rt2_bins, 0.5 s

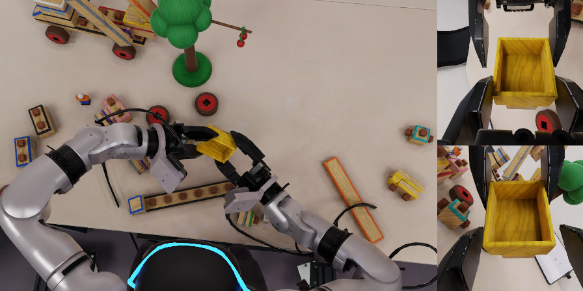R 296 -26 111, 67 74 5, 38 -40 83, 68. L 295 10 126, 19 -84 -50, -37 42 -83, 52. Camera 75 -31 917, 27 2 -96, 9 -100 0

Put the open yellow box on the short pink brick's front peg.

0 101 123 139 128 128 127 51 130 132 131 120 130 139 220
